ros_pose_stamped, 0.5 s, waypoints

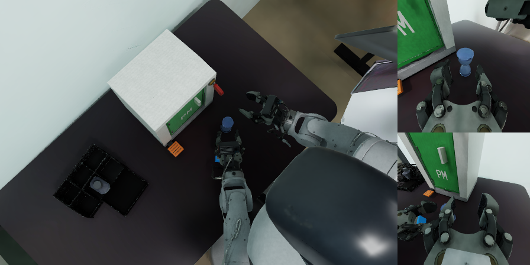R 381 -220 163, 94 34 -10, 34 -94 0, 54. L 350 -118 79, 75 -63 -21, -64 -77 -1, 53. Camera 253 126 1334, 14 -13 -98, -70 -71 0
right_pose: {position: {x: 0.3808, y: -0.2201, z: 0.1627}, orientation: {x: -0.730, y: -0.126, z: -0.662, w: 0.116}}
right_gripper: {position: 0.0545}
left_pose: {position: {x: 0.3500, y: -0.1175, z: 0.0793}, orientation: {x: 0.731, y: -0.267, z: 0.591, w: 0.212}}
left_gripper: {position: 0.0530}

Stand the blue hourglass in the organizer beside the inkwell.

right_pose: {position: {x: 0.3807, y: -0.2201, z: 0.1627}, orientation: {x: -0.730, y: -0.126, z: -0.662, w: 0.116}}
right_gripper: {position: 0.0549}
left_pose: {position: {x: 0.3819, y: -0.1469, z: 0.0798}, orientation: {x: 0.737, y: -0.250, z: 0.595, w: 0.201}}
left_gripper: {position: 0.0544}
